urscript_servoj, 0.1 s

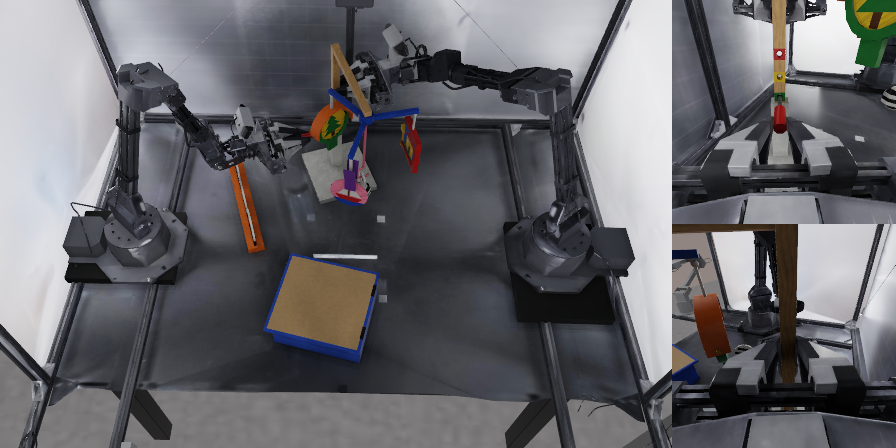R joints -49 26 1 99 70 -119, 278 26 271, -33 94 -1, 94 33 0, 16. L joints 48 19 54 30 -76 -8, 252 103 137, 33 -94 0, -94 -33 0, 13. Camera -742 4 1206, 57 1 -82, 3 -100 0
servoj([-0.8635, 0.4468, 0.0191, 1.7283, 1.2263, -2.0742]) # right
rq_move(183) # right
servoj([0.8324, 0.3402, 0.9347, 0.5305, -1.3209, -0.1458]) # left
rq_move(197) # left

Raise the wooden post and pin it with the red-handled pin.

servoj([-0.8640, 0.4222, 0.0070, 1.7315, 1.2287, -2.0743]) # right
rq_move(255) # right
servoj([0.8183, 0.3451, 0.9076, 0.5223, -1.2972, -0.1539]) # left
rq_move(255) # left
